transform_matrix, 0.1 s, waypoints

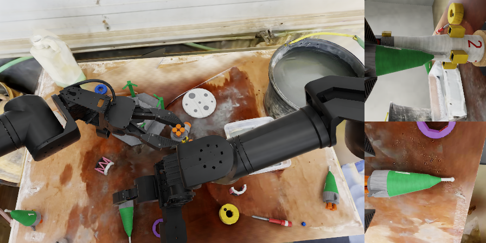R 264 129 65, 2 51 -86, -12 86 50, 67. L 385 -10 212, -30 -92 -27, 95 -31 0, 41. Camera 155 -5 761, 44 -3 -90, -7 -100 0
right matrix: -0.992 -0.122 0.018 0.264 -0.096 0.856 0.508 0.129 -0.078 0.502 -0.861 0.065; gripper: 0.067
left matrix: 0.084 0.951 -0.299 0.385 0.252 -0.311 -0.917 -0.010 -0.964 0.002 -0.265 0.212; gripper: 0.041

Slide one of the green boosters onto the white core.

right matrix: -0.992 -0.124 0.018 0.264 -0.097 0.856 0.508 0.129 -0.078 0.502 -0.861 0.065; gripper: 0.068
left matrix: 0.074 0.952 -0.296 0.385 0.248 -0.305 -0.920 -0.011 -0.966 -0.006 -0.259 0.204; gripper: 0.000
